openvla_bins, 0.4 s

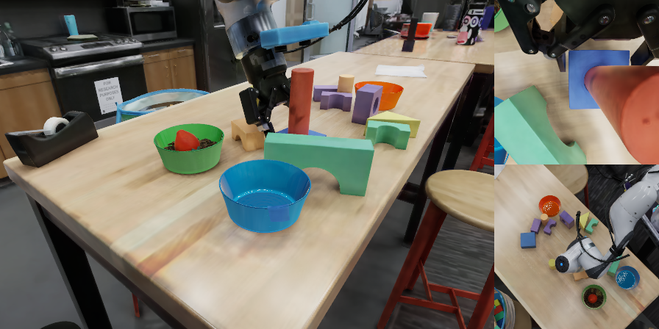R 79 -52 576, 35 93 12, 71 -35 61, 88. Camera 262, -1 -88 -48

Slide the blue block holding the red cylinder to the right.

128 128 128 128 128 128 254
